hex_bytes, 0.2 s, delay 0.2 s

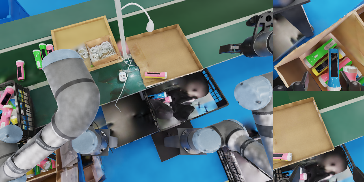R 410 512 379, 0 87 49, 100 1 -1, 88. L -548 824 -48, 18 98 -4, -31 2 -95, 56. Camera 954, -1 94 35, 100 1 0

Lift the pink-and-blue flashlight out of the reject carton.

80080080080080080000074E88FA1B7E87DD7F05F8
